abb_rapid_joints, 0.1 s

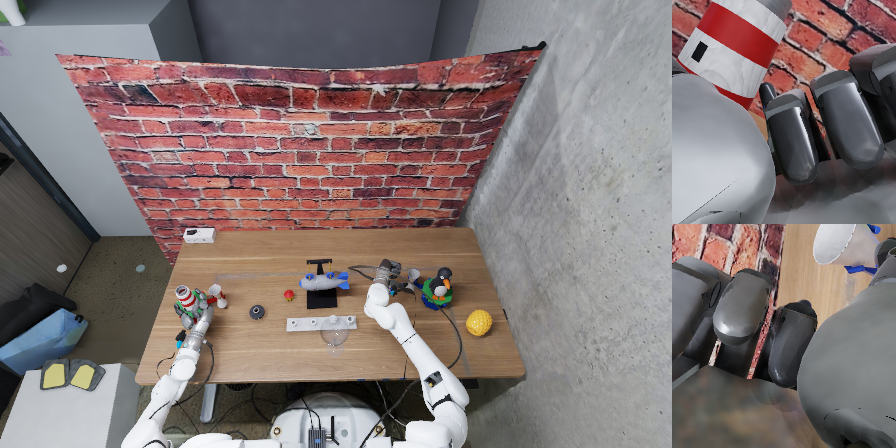R joints -28 -32 -36 -95 -115 20 59, 668 -317 153, 25 -93 -27, -97 -25 -3, 60, tips -74 -129 230, -69 -203 231, -30 -140 134, -6 -137 140, 10 -146 127. L joints 48 56 39 -59 160 42 -13, 592 549 138, 63 64 44, 71 -70 1, 76, tips -70 128 219, -71 219 219, -28 154 120, -7 157 116, 12 162 110. Camera -71 -41 1339, 65 0 -76, -2 -100 -1
T_ROB_R: MoveAbsJ [-27.7,-32.4,-36.0,-95.4,-115.2,20.0,59.0], vmax, fine, tool0;
T_ROB_R: g_MoveTo 60.3;
T_ROB_R: Set_thumb [-73.8,-128.6,230.3];
T_ROB_R: Set_index [-68.9,-203.3,230.5];
T_ROB_R: Set_middle [-29.6,-139.6,133.9];
T_ROB_R: Set_ring [-6.0,-137.1,139.5];
T_ROB_R: Set_little [9.7,-146.1,127.0];
T_ROB_L: MoveAbsJ [47.5,56.3,39.2,-58.6,159.9,42.1,-13.0], vmax, fine, tool0;
T_ROB_L: g_MoveTo 75.6;
T_ROB_L: Set_thumb [-70.3,127.7,219.4];
T_ROB_L: Set_index [-71.0,219.0,218.8];
T_ROB_L: Set_middle [-28.2,153.5,119.6];
T_ROB_L: Set_ring [-7.5,157.0,116.3];
T_ROB_L: Set_little [11.8,161.6,110.1];

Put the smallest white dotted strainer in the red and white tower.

T_ROB_R: g_MoveTo 62.4;
T_ROB_R: Set_thumb [-73.9,-128.8,230.3];
T_ROB_R: Set_index [-68.8,-203.1,230.5];
T_ROB_R: Set_middle [-29.5,-139.5,134.0];
T_ROB_R: Set_little [9.7,-146.2,127.0];
T_ROB_L: MoveAbsJ [47.3,56.6,39.9,-58.7,159.7,42.2,-13.2], vmax, fine, tool0;
T_ROB_L: g_MoveTo 77.9;
T_ROB_L: Set_thumb [-70.2,128.0,219.4];
T_ROB_L: Set_index [-70.9,218.7,218.9];
T_ROB_L: Set_middle [-28.2,153.4,119.8];
